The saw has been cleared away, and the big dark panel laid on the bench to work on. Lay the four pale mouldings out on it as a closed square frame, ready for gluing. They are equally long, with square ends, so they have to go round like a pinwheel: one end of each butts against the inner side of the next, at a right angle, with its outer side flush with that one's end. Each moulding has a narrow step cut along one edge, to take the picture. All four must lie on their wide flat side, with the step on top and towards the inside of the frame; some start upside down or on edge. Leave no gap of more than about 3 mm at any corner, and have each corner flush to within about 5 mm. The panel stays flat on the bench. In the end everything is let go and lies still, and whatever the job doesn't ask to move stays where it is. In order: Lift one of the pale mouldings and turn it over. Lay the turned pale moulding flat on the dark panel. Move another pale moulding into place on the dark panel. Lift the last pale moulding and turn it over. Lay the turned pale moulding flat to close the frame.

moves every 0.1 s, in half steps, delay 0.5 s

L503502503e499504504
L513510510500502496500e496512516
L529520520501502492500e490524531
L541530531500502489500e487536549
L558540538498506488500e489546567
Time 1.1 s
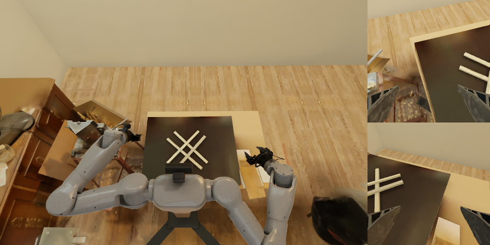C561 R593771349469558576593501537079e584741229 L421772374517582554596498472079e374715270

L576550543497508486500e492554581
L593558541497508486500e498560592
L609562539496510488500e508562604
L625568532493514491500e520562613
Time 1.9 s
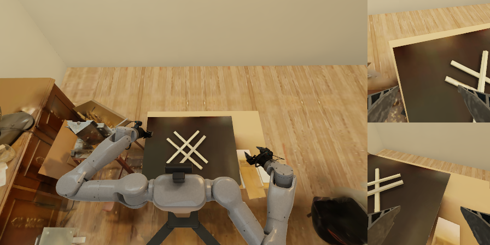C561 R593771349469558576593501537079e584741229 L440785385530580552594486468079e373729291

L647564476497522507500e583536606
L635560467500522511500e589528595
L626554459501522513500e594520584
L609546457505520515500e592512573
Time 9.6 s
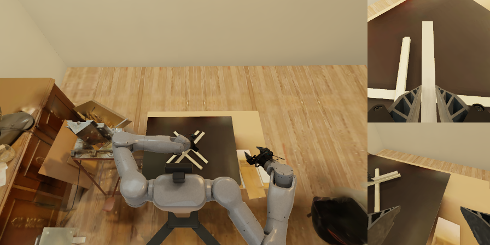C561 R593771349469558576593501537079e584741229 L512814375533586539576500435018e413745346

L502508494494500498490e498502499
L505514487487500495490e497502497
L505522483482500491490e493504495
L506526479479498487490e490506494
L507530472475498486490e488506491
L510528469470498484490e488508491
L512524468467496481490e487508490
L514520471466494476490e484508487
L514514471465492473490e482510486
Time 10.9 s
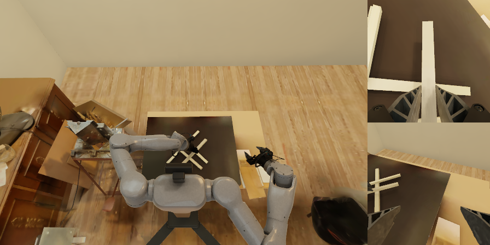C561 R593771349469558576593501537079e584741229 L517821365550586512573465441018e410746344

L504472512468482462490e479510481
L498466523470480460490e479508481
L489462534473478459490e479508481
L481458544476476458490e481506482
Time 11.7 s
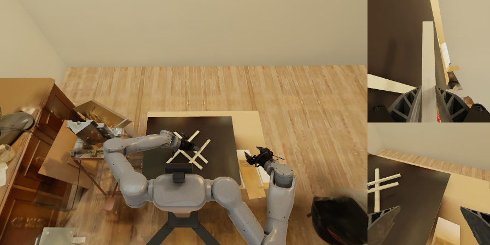C561 R593771349469558576593501537079e584741229 L523812361586550489547415479018e402749338

L441462558489476468490e483504483
L438466555493476469490e485504483
L437470551496478473490e488504487
L442478544498480478490e490502487
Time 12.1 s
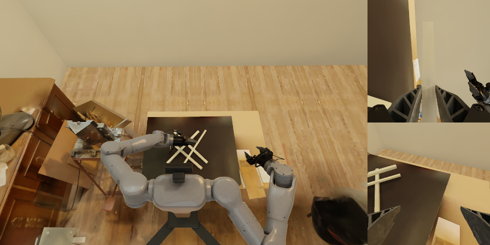C561 R593771349469558576593501537079e584741229 L517799373599516501516401500018e398750334

L447480537498482482490e491502490
L455486527497486486490e493502491
L466490521500490489490e496502494
L479498511500494494490e499502497
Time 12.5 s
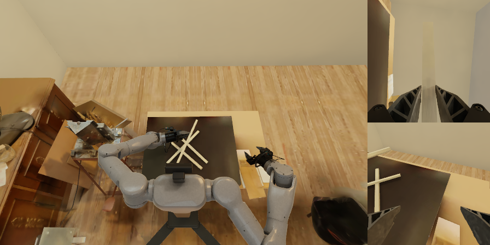C561 R593771349469558576593501537079e584741229 L506790384598492517491401508018e395751331

L490502505e499502497
L497504501
hold
hold
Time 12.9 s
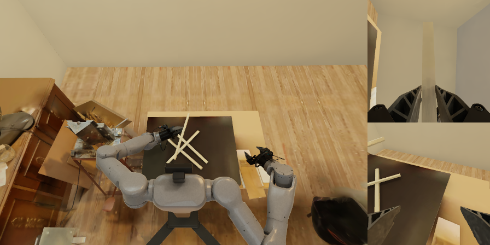C561 R593771349469558576593501537079e584741229 L496785391594480528477403507018e393751329

hold
hold
R502502505500500496500e503498503
R510510517501496487500e517494511
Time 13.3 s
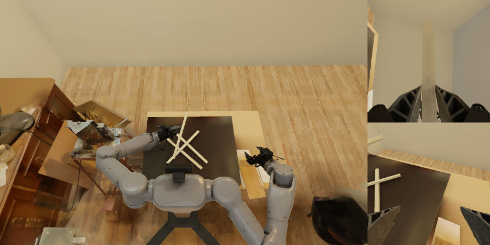C561 R593771349469558576593501537079e584741229 L495785392593478530475403506018e393751329

R516518536501492475500e534488524
R520526557504488463500e549484539
R517526578508480452500e560478554
R508522595511472444500e569474570
R488516613516466442500e571472586
R459508626523456440500e570472601
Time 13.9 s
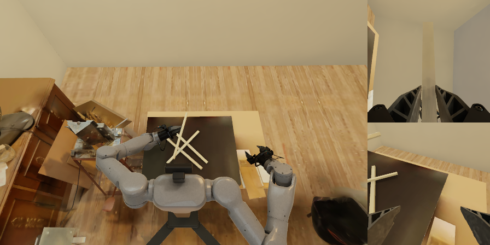C561 R595772352473559576592494538079e586740231 L494785392593478530475403506018e393751329

R421504630530446441500e565472614
R379500628534438447500e556474625
R336502612537430454500e545478636
R299506584539424462500e531482639
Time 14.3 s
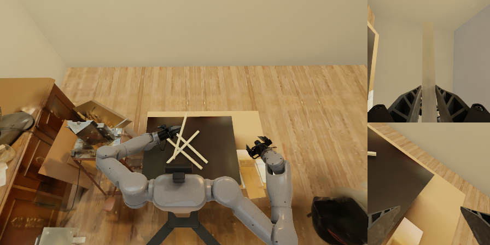C561 R599776368485561578577458548079e597736242 L494785392593478530475403506018e393751329

R273516548535418471500e518486640
R258524508531414480500e505492640
R262530471528416489500e493500633
R280536437521420495500e482504622
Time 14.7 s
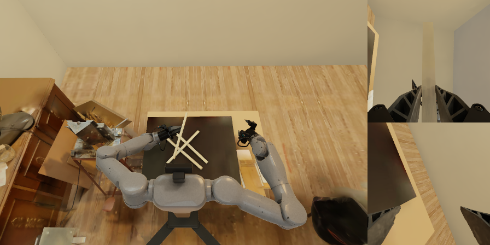C561 R583774394477547585531421553079e609731264 L494785392593478530475403506018e393751329

R309530418516424498500e475502606
R341524412513434501500e472504592
R379526414507446503500e473506573
R415524426504460501500e480506552
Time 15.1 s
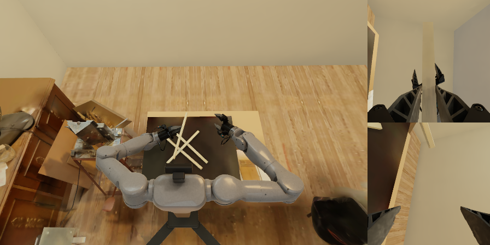C561 R539776402439533572488406533079e612729290 L494785392593478530475403506018e393751329

R453516456502476501500e486504531
R479506481500490500500e494502515
R495504496
hold
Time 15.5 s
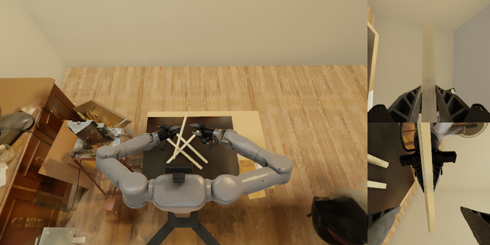C561 R507780388413527542477404513079e609729308 L494785392593478530475403506018e393751329

hold
hold
R496502500500500500460
R493504502500498500460
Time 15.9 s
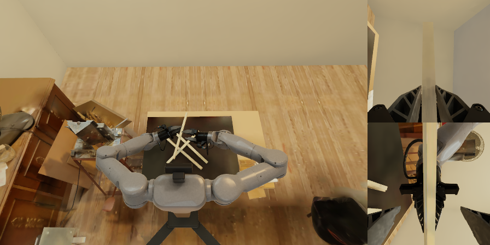C561 R495783378406525525475403506079e606730315 L494785392593478530475403506018e393751329

R490504503499498502467
R492502503499498502486
R492502503
R494502504
R494502504
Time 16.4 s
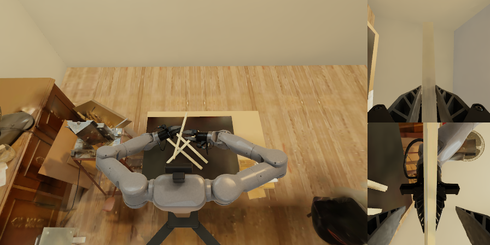C561 R495784378406526524475403506056e606730316 L494785392593478530475403506018e393751329

R494500504
R495498502502498501494
R495500502502498501494
R494500504
